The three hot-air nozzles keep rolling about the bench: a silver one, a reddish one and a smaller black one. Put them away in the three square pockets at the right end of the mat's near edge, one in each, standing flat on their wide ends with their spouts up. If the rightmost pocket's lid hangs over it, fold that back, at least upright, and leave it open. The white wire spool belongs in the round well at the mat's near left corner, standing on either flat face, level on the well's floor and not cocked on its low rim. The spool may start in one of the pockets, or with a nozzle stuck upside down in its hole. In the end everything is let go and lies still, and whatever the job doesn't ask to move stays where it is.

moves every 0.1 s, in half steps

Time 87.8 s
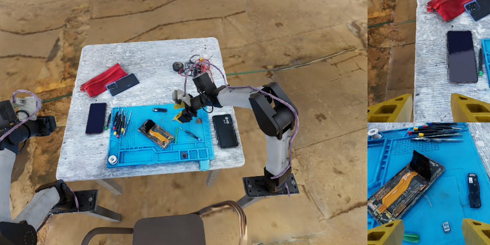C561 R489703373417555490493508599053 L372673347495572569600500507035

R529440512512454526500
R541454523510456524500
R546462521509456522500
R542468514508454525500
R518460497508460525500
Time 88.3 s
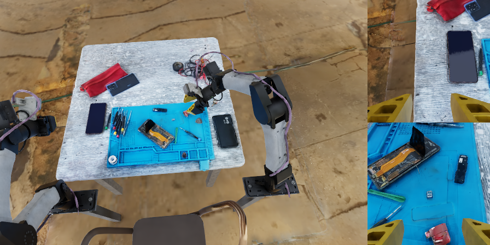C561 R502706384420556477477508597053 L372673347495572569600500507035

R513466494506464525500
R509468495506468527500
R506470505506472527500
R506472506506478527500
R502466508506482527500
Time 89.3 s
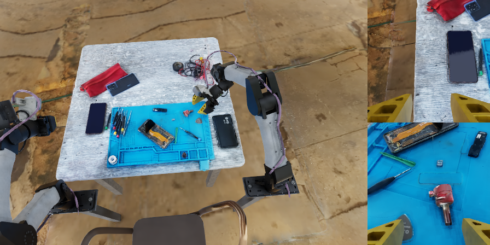C561 R512713386426555461459509591053 L372673347495572569600500507035

R474468512508494525500
R474468512508494525500
R474464510508494525500
R469458509508496525500
R469456507507498523500
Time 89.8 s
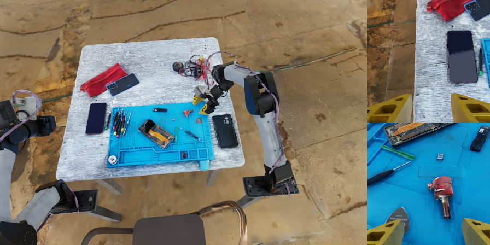C561 R514715387427554459457509590053 L372673347495572569600500507035

R469452507507498523500
R467452508507498523500
R467452508507498523500
R469458507506500521500
R476466503503500518500
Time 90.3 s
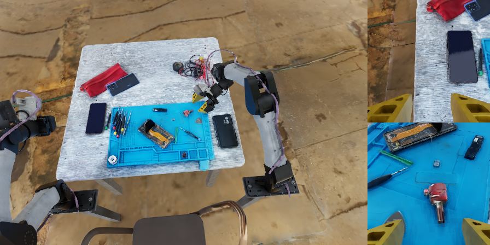C561 R512713388424552460456505590053 L372673347495572569600500507035

R482472501502500514500
R484478501504500511500
R488482502504500507500
R492488502
R499490502
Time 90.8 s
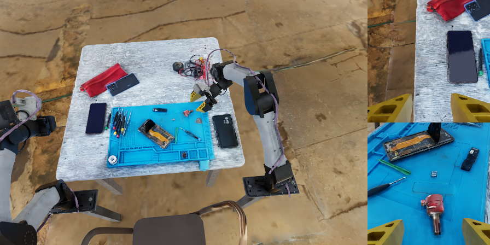C561 R510711388421547460456502590053 L372673347495572569600500507035

R501492502
R502492501
R502494499
hold
R503504497
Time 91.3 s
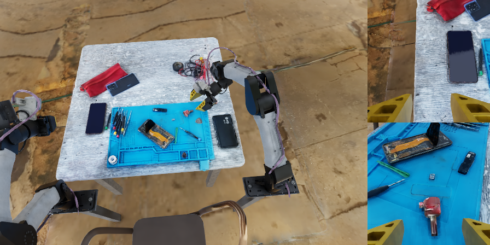C561 R510709388421548461456500590053 L372673347495572569600500507035

R503508497
R503508497
R502506499
R502506499
R502504499
R502504499
R502504499
R502504499
R499510498
R497516497
R495520497499498498500
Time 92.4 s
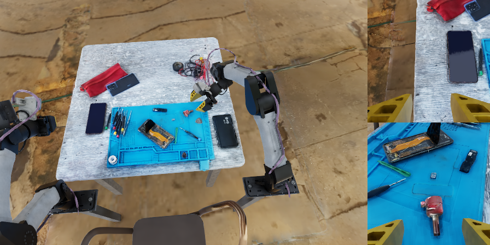C561 R510710388421548461456501590053 L372673347495572569600500507035

R494518500
R491520499
R489526497499496498500
R489528497
R489532497498496499500
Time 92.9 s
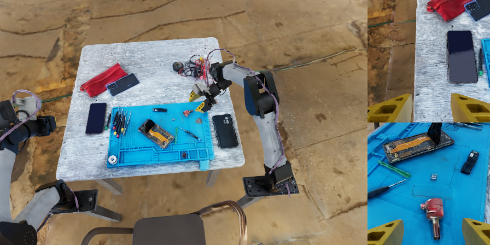C561 R509710387421548460455501589053 L372673347495572569600500507035

R489538499
R490538501498496499500
R488538502
R486534502502494499500
R487530500
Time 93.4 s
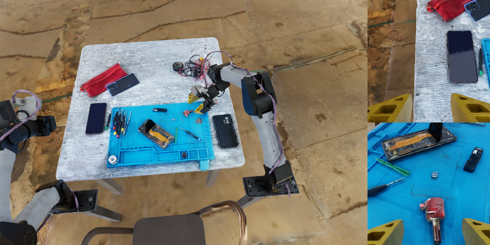C561 R507713387422547459454502589053 L372673347495572569600500507035

R484530503
R484532503
R487532504
R488534502
R489536499
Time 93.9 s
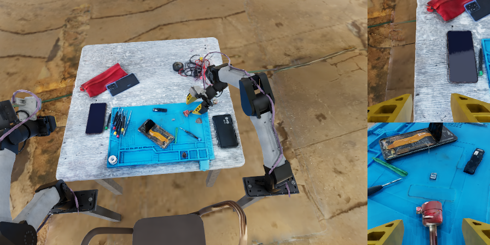C561 R505714387422548459453500588053 L372673347495572569600500507035

R489536499
R489540497
R489546493
R491546492
R492548488495498497500
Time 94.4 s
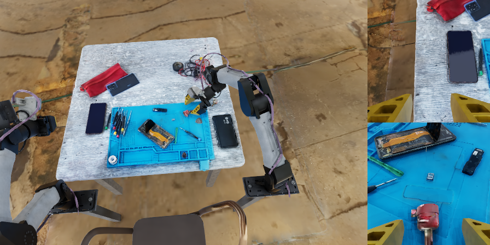C561 R504716387422548459453499588053 L372673347495572569600500507035

R494546487495498497500
R493546485494498495500
R496542489494498495500
R497536490495500497500
R500534494495500497500
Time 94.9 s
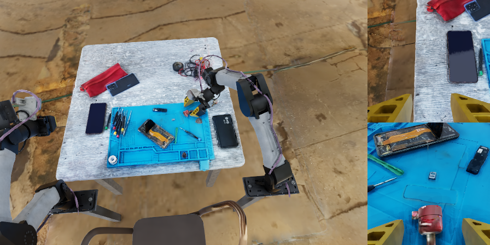C561 R503718385423548459452499588053 L372673347495572569600500507035

R500532494495500497500
R499526496495500497495
R499526496495500497495
R499524496495498497490
R499518498498498499490
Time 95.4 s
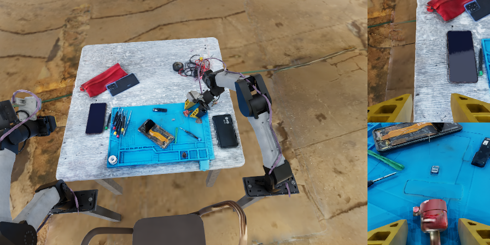C561 R503721385423548458453502588044 L372673347495572569600500507035

R498506501500498500490
R498500499502498499490
R499500498499500498490
R499500498499500498490
R502500499499500498490
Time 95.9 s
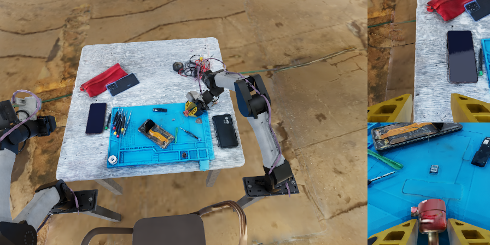C561 R503722385423548457452502588025 L372673347495572569600500507035

R502500499500500500490
R502500499500500500490
R502500499499500498490
R502500499499500498495
R502500499499500498495
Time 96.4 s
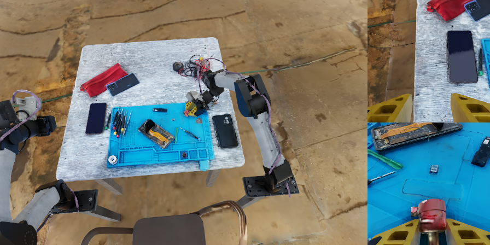C561 R503722385423548457452502588022 L372673347495572569600500507035

R502500499500500500495
R500500500500500500505
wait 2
R501490498
R501482498
R503470497498500499500
R503458497
R501456498503500495500
R496456501511502495500
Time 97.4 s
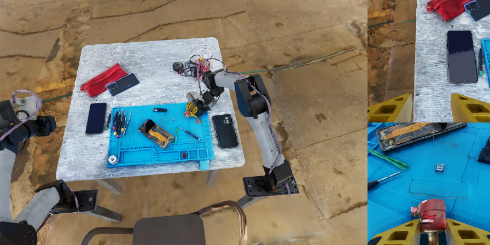C561 R504722383425550455452507588022 L372673347495572569600500507035

R496450499519502486500
R494444494525504478500
R495442489530504470500
R496446487535506464500
R501454483536508460500
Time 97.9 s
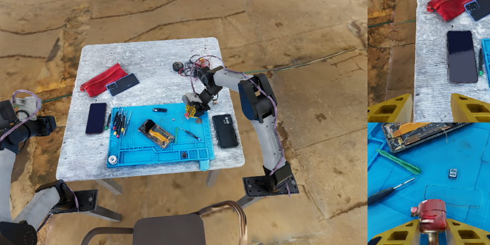C561 R504716378438568461453507588022 L372673347495572569600500507035

R505462482535510458500
R508466479535510458500
R507468475535510456500
R509470468535512456500
R510470464535512456500
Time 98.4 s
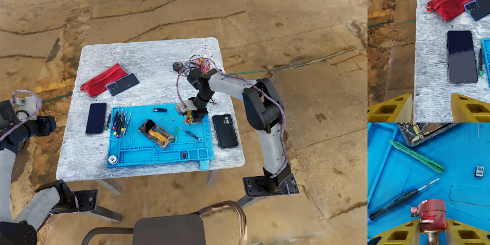C561 R505712368462589475455506589022 L372673347495572569600500507035

R514472458533512457500
R515472460533514457500
R519476459533514457500
R520478456532514455500
R522480456530514455500
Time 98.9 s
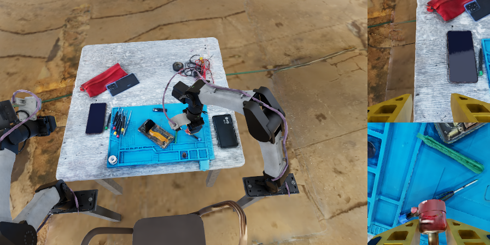C561 R506711356492599491457505590022 L372673347495572569600500507035

R523480453530514455500
R522480456531516457500
R518482457531516457500
R515486460531514457500
R516496462527514458500
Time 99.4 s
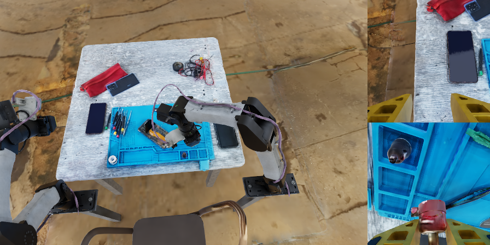C561 R508710343521598506461503592022 L372673347495572569600500507035

R517502474521514466500
R519500480518512471500
R515498487516512478500
R510498486514508483500
R506500486510506486500
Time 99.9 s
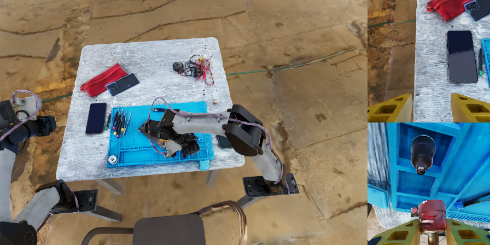C561 R510711337539591512465503594022 L372673347495572569600500507035

R505498488509506489500
R503496495508504493500
R503498495508504493500
R503500495508504491500
R501506491507502489500
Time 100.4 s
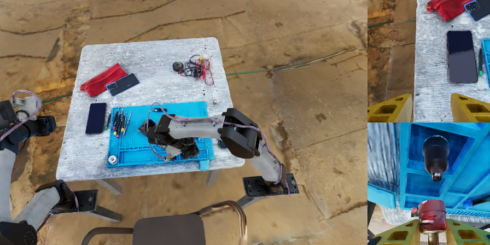C561 R510712335545588514467502594022 L372673347495572569600500507035

R500504494506502492500
R501500498505502496500
R501494504
R500492506
R499492504
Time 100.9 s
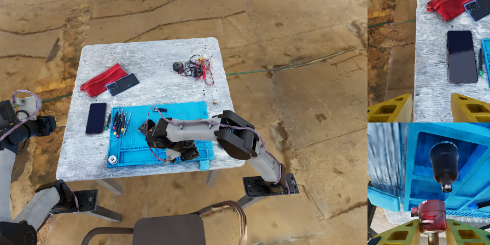C561 R511713333548587515468502595022 L372673347495572569600500507035

R499492504
R499494504
R499494504
R499494502
R499496502
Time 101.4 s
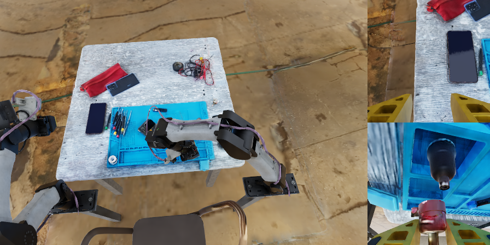C561 R511713334548586516468500595022 L372673347495572569600500507035

R499496502
R498496501
R498496501
R498496501
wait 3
R498502501
R496508499
R496510499
R496516499
R496520499
R496526499
R496532499
R498536499
R501540498
R505542496
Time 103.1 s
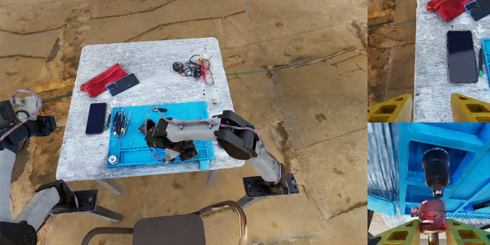C561 R510714334546587517468499595022 L372673347495572569600500507035

R509544495
R507540496
R505534496
R503530497
R503530497
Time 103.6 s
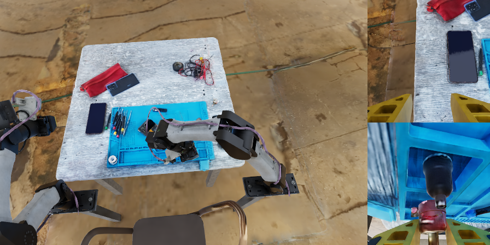C561 R510716334546587517468499595022 L372673347495572569600500507035

R505528496
R505528496
R505526496
R503518497
R501508498
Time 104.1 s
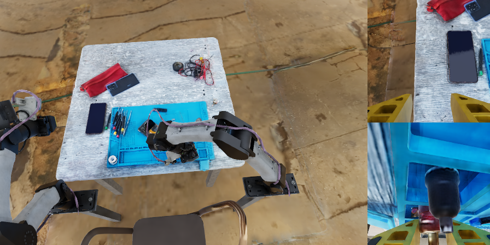C561 R511719334547587516468500595022 L372673347495572569600500507035

R499504498
R499504498
R499504498
R499504498
R499504498
R499504498
R499504498
R500504500
R500504500
R499504498
hold
R500504500500500500521
R500504500500500500521
R500500500500500500513
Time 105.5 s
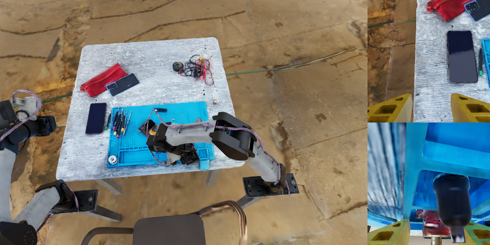C561 R511720333548586516468501595042 L372673347495572569600500507035

R498496507
R498496507
R498496507
R497498505
R497498505
R497498505
R497498505
R497498503
R497498505
R497498503
R497498503
R501488502500500500500
R502480501
R504466501
R506454500499500498500
R504440501
R504426501
R513410517499496498500
R523398533498492499500
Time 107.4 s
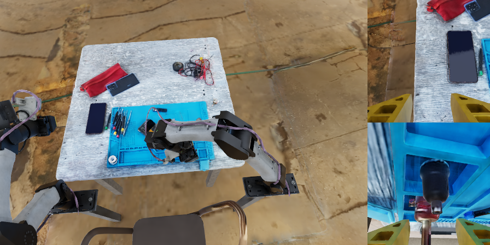C561 R509715335546587517468499595042 L372673347495572569600500507035

R535398554498486499500
R543404566498480499500
R547416565497476497500
R548430567494472495505
R548442567494468495505
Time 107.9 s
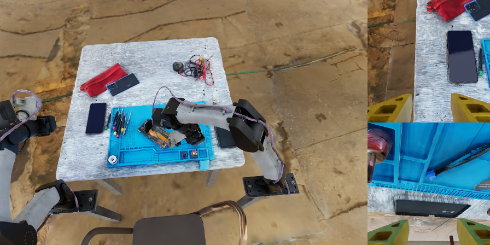C561 R515704350542588521461497592045 L372673347495572569600500507035

R546452568494466495500
R544458570495466497500
R541464571494464500500
R539466572494466500500
R537472572496464501505
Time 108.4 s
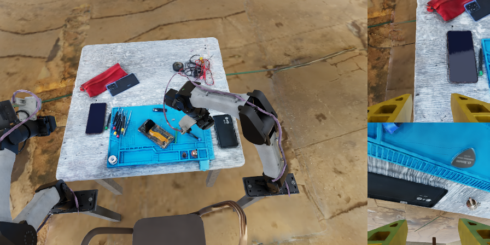C561 R523702367539589525447500585048 L372673347495572569600500507035

R533476574496464501505
R532480572496464501500
R529484575497464503500
R531490574497464503500
R528492571497464503500
